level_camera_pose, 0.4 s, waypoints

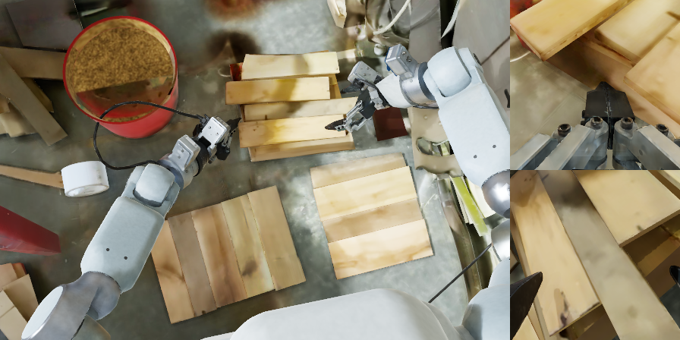R 168 1358 421, -66 75 -1, 38 34 86, 101. L -36 1401 410, 54 56 63, 75 1 -66, 0. Camera 1440, 0 98 21, 100 0 0
R542840355434575499538534586101 L491850353554556563575501434000

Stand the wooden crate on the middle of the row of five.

R538834353433574498536535587101 L493844351556553564575501434000
